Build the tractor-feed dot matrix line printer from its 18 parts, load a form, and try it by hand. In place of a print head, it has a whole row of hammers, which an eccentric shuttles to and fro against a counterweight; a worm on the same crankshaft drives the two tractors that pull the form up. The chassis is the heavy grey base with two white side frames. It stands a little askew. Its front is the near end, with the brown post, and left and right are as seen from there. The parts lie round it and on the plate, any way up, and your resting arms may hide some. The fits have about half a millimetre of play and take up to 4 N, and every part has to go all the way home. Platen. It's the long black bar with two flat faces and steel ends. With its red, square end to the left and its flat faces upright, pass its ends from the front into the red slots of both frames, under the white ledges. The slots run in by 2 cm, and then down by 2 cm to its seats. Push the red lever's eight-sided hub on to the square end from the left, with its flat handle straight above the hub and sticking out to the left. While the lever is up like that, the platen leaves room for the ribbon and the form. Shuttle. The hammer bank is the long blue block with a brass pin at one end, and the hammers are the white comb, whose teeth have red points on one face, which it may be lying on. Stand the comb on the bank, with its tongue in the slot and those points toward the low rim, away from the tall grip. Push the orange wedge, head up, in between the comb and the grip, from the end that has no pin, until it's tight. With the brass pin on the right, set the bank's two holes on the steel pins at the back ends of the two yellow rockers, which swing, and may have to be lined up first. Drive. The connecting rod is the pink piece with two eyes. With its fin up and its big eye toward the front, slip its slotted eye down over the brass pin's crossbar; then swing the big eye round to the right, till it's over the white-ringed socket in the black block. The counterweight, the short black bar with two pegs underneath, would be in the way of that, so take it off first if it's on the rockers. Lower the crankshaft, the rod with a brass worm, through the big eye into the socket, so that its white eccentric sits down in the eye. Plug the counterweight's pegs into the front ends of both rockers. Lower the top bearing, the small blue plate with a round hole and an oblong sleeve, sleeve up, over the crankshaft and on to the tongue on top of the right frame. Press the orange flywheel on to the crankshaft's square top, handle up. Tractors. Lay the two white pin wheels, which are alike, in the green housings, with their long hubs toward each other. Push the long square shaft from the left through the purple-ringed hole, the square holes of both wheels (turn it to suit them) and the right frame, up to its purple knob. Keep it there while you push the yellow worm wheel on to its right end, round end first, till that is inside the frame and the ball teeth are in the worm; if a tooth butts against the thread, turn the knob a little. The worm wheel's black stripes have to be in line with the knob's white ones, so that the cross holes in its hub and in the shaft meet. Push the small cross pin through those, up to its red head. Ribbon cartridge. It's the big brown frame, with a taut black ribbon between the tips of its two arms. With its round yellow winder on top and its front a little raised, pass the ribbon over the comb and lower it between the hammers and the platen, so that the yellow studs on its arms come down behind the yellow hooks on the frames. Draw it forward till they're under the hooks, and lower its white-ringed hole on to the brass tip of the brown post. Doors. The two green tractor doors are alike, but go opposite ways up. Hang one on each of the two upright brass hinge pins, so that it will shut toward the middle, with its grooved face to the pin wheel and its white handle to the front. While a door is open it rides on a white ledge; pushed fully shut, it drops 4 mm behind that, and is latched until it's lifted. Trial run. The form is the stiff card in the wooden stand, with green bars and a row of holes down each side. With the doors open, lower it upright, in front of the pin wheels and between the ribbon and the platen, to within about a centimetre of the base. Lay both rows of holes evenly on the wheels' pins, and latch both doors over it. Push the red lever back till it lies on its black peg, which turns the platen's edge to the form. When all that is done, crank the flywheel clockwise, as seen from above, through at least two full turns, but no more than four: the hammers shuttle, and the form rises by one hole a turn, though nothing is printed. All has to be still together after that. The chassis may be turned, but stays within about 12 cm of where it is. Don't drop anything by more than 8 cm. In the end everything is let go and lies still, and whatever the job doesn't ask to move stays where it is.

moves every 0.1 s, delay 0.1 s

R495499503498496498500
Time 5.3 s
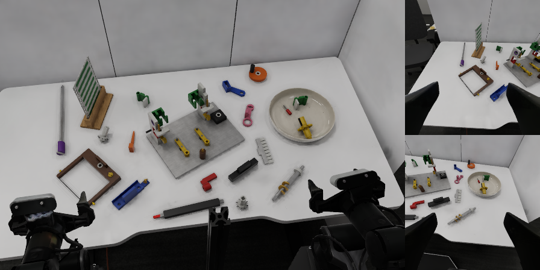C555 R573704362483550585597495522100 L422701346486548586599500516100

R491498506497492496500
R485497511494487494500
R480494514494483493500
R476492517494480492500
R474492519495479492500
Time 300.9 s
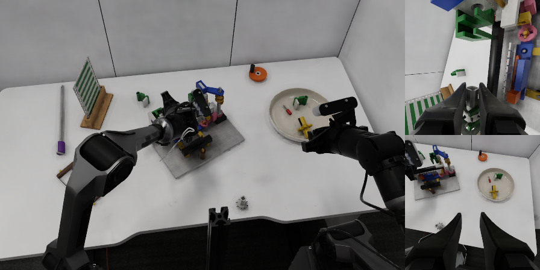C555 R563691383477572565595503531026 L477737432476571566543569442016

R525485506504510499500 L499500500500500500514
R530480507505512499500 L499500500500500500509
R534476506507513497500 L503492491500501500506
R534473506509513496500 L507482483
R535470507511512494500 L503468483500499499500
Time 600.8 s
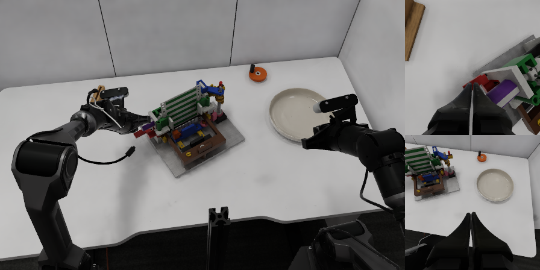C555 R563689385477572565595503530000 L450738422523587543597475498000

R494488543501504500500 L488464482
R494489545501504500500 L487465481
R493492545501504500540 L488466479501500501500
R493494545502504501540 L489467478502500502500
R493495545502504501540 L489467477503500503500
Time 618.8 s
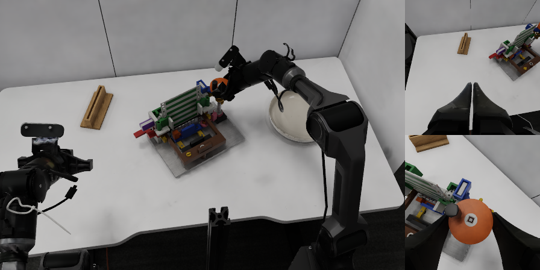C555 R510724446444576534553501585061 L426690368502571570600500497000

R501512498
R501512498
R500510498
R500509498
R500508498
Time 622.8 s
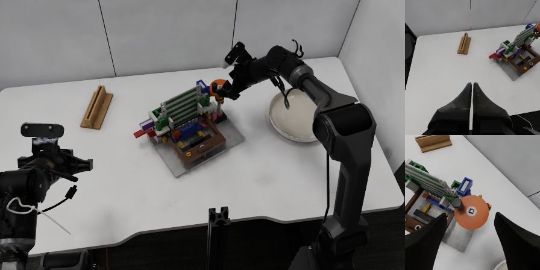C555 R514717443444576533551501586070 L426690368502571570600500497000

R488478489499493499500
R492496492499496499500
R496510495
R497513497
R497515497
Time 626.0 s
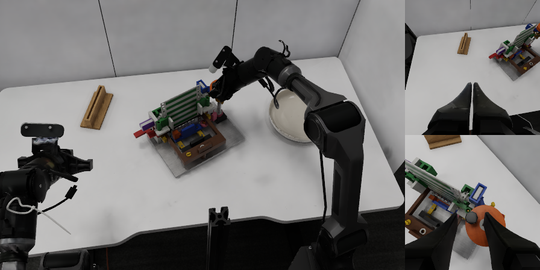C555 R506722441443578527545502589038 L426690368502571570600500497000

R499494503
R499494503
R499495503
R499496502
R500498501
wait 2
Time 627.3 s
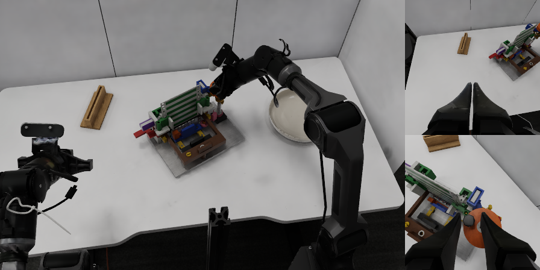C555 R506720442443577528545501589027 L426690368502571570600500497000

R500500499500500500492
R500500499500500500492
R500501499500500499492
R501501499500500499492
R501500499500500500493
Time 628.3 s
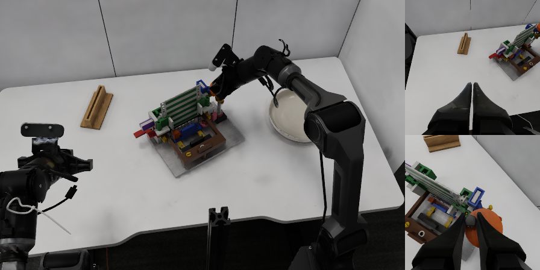C555 R506720442442577529545501589016 L426690368502571570600500497000

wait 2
R499501503
R496501506
R497500511
R498500515
R500500515
R502500514
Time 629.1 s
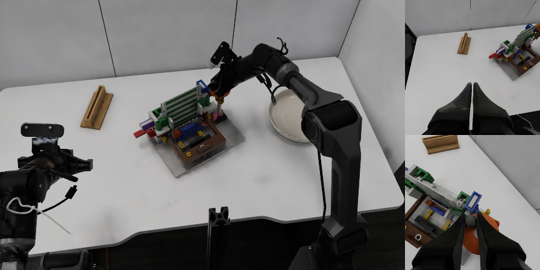C555 R504720444442576529545500590016 L426690368502571570600500497000

R505500514
R507500514
R510501512
R512501511
R515501508
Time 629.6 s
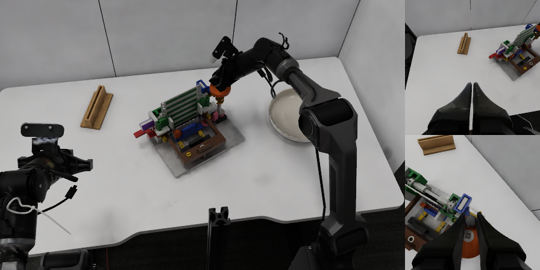C555 R505720449442576529545500590016 L426690368502571570600500497000

R516501505
R516501502
R515502498
R515502494
R514502492
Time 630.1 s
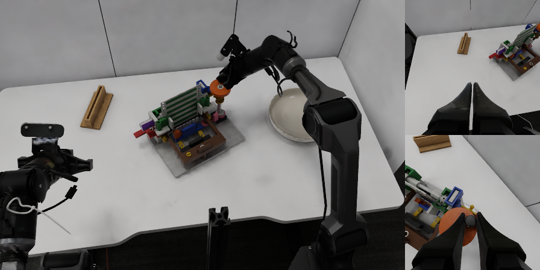C555 R511720451442576529545500589016 L426690368502571570600500497000

R511502491
R509502490
R505502488
R501502486499499499500
R498502486
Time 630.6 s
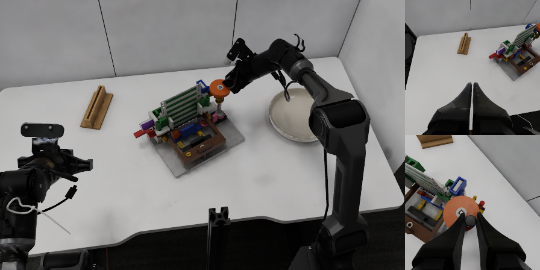C555 R515720447442576529545500589016 L426690368502571570600500497000

R496502486
R494502487
R492502487
R489502489
R486502491
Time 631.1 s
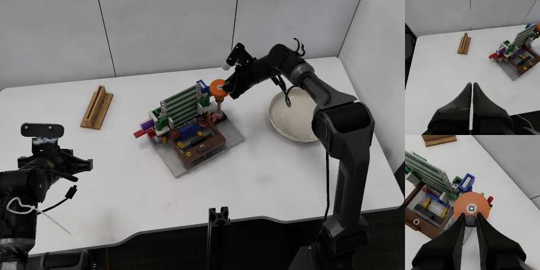C555 R514720443443577529545500589016 L426690368502571570600500497000

R484501494
R483501497
R485501502
R485500506
R486500509
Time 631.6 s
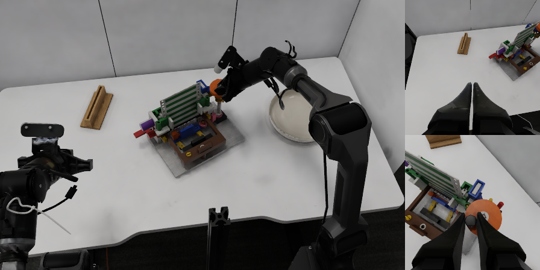C555 R509720440442577528544501590016 L426690368502571570600500497000

R488500511
R493500513
R497500514500501500500
R500500514
R500500514
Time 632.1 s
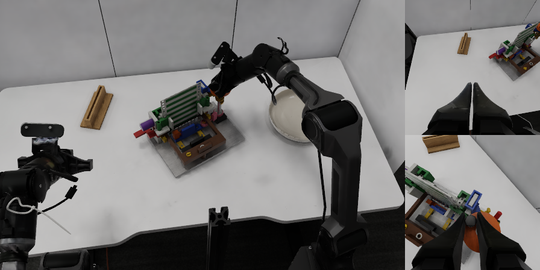C555 R505720445442576529545500589016 L426690368502571570600500497000

R502500513
R505501512
R506501510
R507501509
R508501509
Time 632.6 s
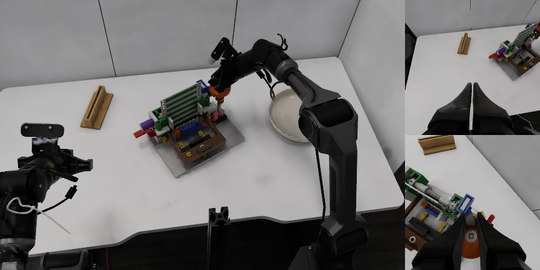C555 R505720449442576529545500589016 L426690368502571570600500497000

R509500509
R507501506
R505501504
R503501502
R502501502
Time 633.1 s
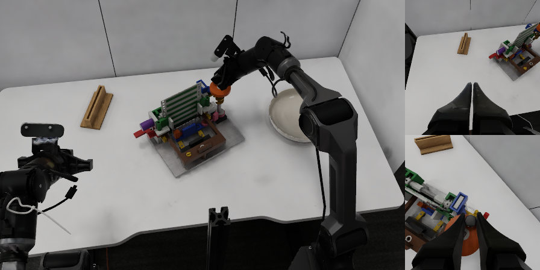C555 R507720451442576529546500589016 L426690368502571570600500497000

R502501502
R502501502
R502501501
hold
hold
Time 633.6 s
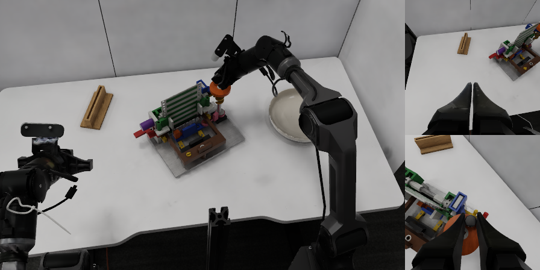C555 R507720451442577529545501589016 L426690368502571570600500497000

R505501501
R509501502
R513501501
R514501499
R514501495
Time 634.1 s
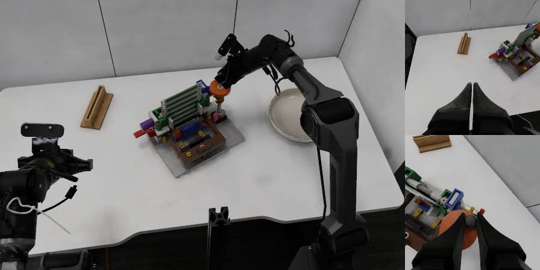C555 R510720452443577529545500589016 L426690368502571570600500497000

R513501492
R512502490
R509501489
R505501488
R501501486500500500500
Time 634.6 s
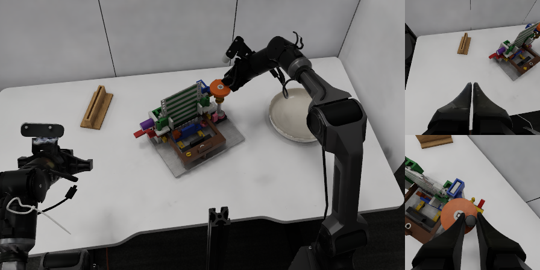C555 R514720449442577528544501590016 L426690368502571570600500497000

R499502485
R497502484
R494502485
R492502485
R489502487
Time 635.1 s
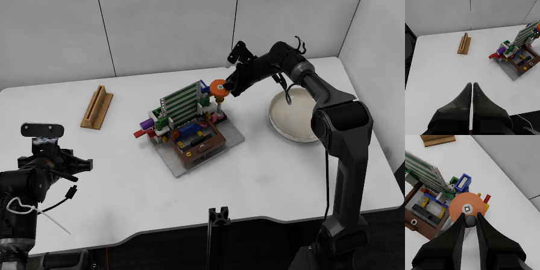C555 R515720444443577528545500589016 L426690368502571570600500497000

R486502487
R483501490
R480501492
R479501496
R480501500
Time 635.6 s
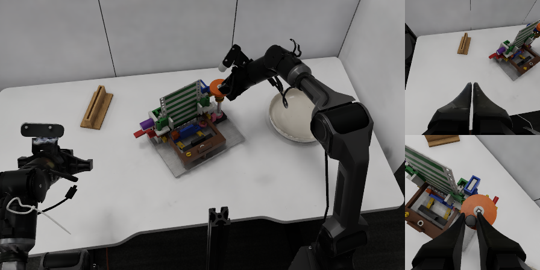C555 R511720441442577527544501590016 L426690368502571570600500497000

R484501506
R486500509
R489500510
R492500511
R496500512
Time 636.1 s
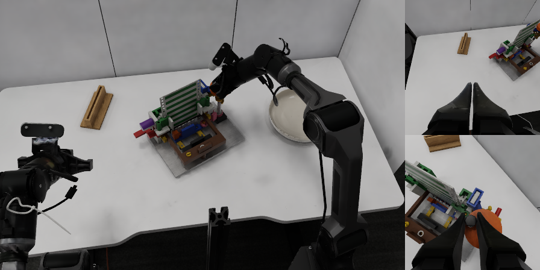C555 R506720443442577528544501590016 L426690368502571570600500497000

R499500513
R502500512
R504500512
R507500511
R509500511
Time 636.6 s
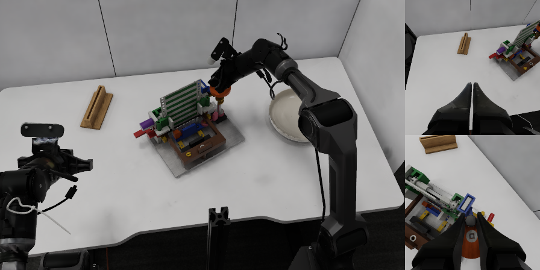C555 R505720448442577528543500590016 L426690368502571570600500497000

R512500509
R513500506
R514500502
R513500500
R509501498
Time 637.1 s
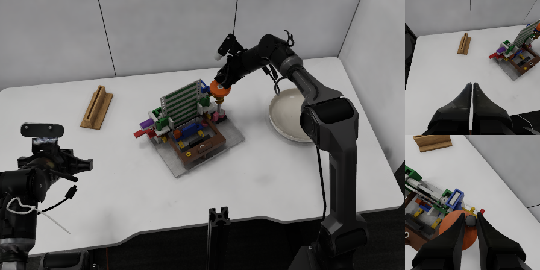C555 R509720452443577528545501589016 L426690368502571570600500497000

R508501496
R508501495
R509501495
R508501494
R507501492
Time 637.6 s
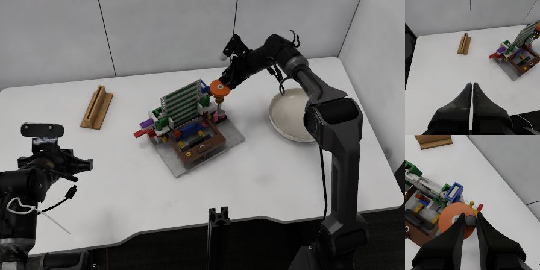C555 R513720451442577527544501590016 L426690368502571570600500497000

R507501492
R504501495
R502501497
R501501499
R501501499
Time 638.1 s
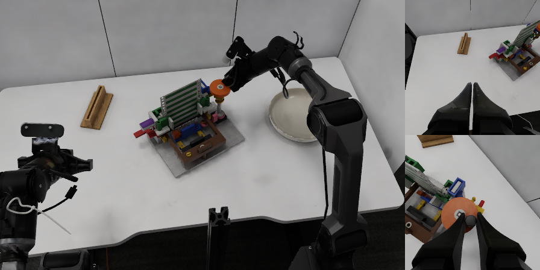C555 R514720449442577527543501590016 L426690368502571570600500497000

R501501499
R501501499
hold
hold
hold
hold
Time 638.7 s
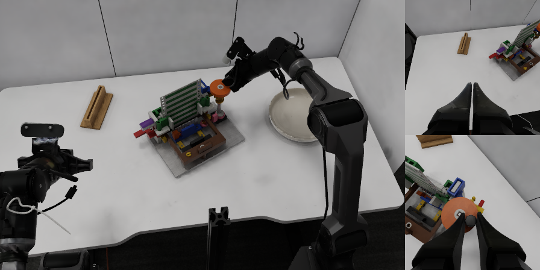C555 R515720449442577528544501590016 L426690368502571570600500497000

hold
R500500500500500500490
hold
R500500500500500500519
R500500500500500500519
R500499500500500500513
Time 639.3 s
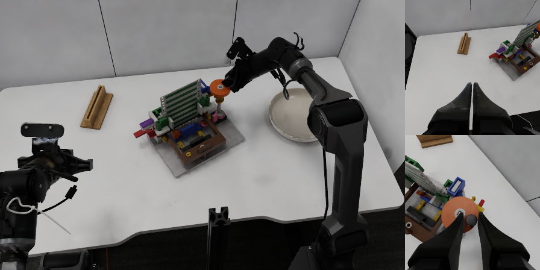C555 R515720449442577528544501590026 L426690368502571570600500497000

R500498501
R500498501
R500498501
R506490497
R513482494
R518474488500501500500
R521470483499502499500
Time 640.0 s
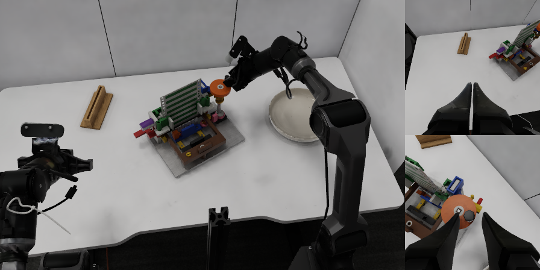C555 R516719449442577529545501589033 L426690368502571570600500497000

R520468472498505498500
R518466464497508498500
R520466457497511498500
R522467455497513498500
R522474457497512498500
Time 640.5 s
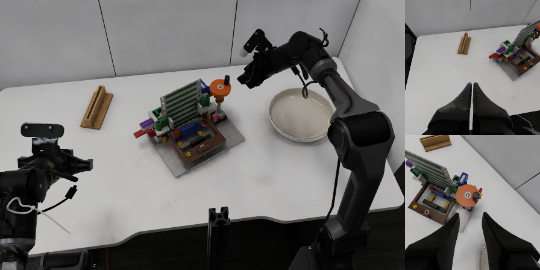C555 R527703437447578534554500584033 L426690368502571570600500497000

R520479459497512499500
R516485465497510499500
R516487465498510500500
R518488464498510500500
R517489467499509500500
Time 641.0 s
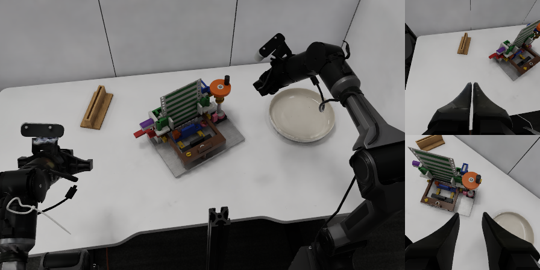C555 R536694423455579542567500574033 L426690368502571570600500497000

R518491466499510500500
R520493464499511500500
R518495467499511500500
R519496466500511501500
R521498465500512501500
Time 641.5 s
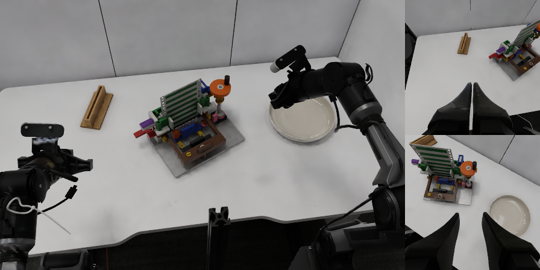C555 R544689409461578549578499563033 L426690368502571570600500497000

R519499468500511501500
R520501468500512501500
R522503467501513502500
R520504470501511502500
R518505474501510502500
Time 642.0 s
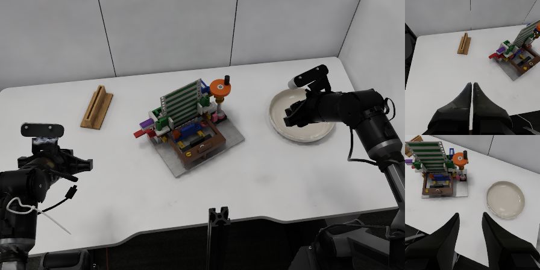C555 R553688396468576557587500549033 L426690368502571570600500497000

R516506477501509502500
R515507480500509502500
R513506483500508501500
R509505488500506501500
R508505490500504501500
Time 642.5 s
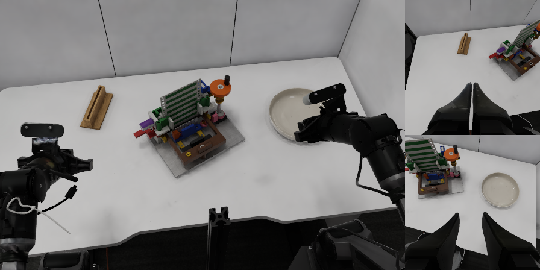C555 R559689388473574562592501539033 L426690368502571570600500497000

R507505492500503501500
R506504492500503501500
R505504492500503501500
R505504492500504501500
R505505492500504501500
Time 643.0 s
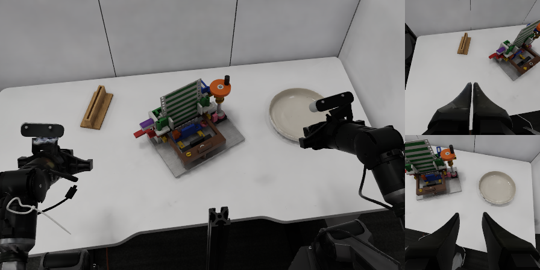C555 R562689385475572565594502534033 L426690368502571570600500497000

R505504494
R503503496
R501502498
R500503499
R500503499
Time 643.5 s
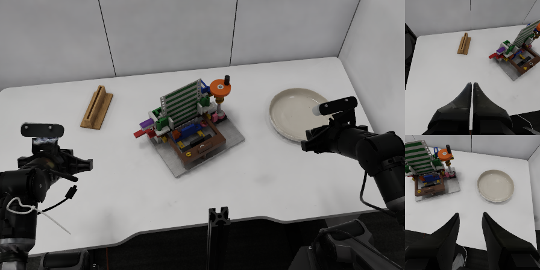C555 R563690383477571567595503531033 L426690368502571570600500497000

R500502499
hold
hold
hold
hold
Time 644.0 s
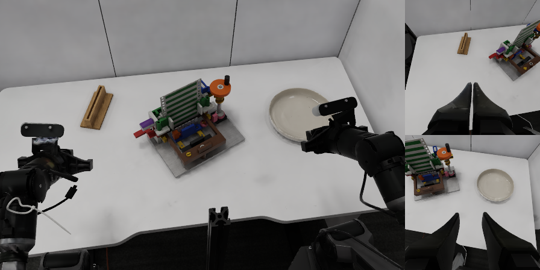C555 R563691383477571566595502530033 L426690368502571570600500497000

hold
hold
hold
hold
hold
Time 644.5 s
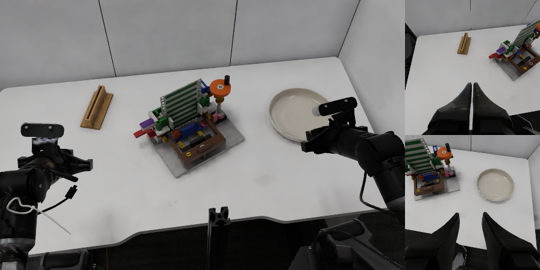C555 R563691383477571566595502530033 L426690368502571570600500497000

hold
hold
hold
hold
hold
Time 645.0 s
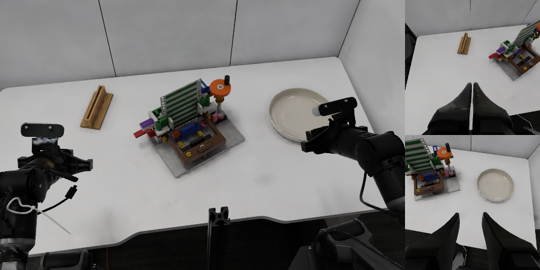C555 R563691383477571566595502530033 L426690368502571570600500497000

hold
hold
hold
hold
hold
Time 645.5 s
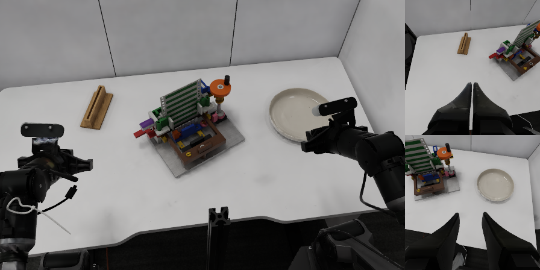C555 R563691383477571566595502530033 L426690368502571570600500497000

done
